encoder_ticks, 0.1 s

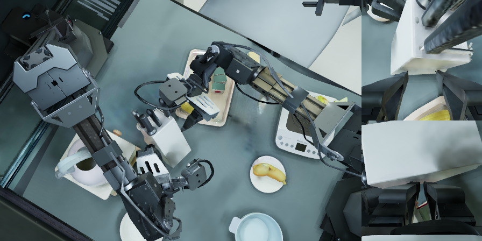R joints -29 40 -22 19 114 -71, 129 -112 97, -57 -45 -69, 48 50 -72, 4. L joints -12 49 -34 48 84 -90, 39 -88 86, 74 -10 -66, -30 -94 -19, 40. Camera 135 -18 766, -16 -9 -98, -48 87 -1
1713,2502,1801,2260,3341,1243,4,1908,2604,1658,2595,3002,1028,40

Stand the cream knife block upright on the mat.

1746,2485,1767,2288,3383,1266,3,1942,2569,1636,2609,3026,1058,40
